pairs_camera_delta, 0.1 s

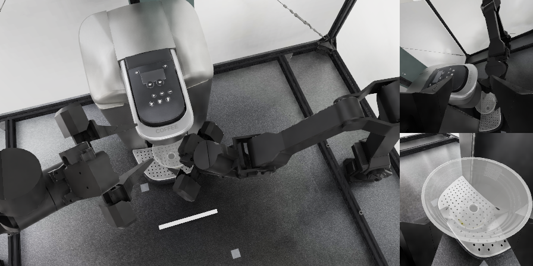R -53 61 796, -74 -4 67, 40 -83 39, 68. L -96 19 503, 74 -41 53, 39 91 16, 56. Camera 813, 0 -43 -90

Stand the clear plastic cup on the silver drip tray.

R: position x=-4 y=+1 z=+2 rotation rx=+0.1 ry=-0.1 rz=+0.0 grip=-2 | L: position x=+0 y=+0 z=+0 rotation rx=+0.0 ry=+0.1 rz=-0.1 grip=+1
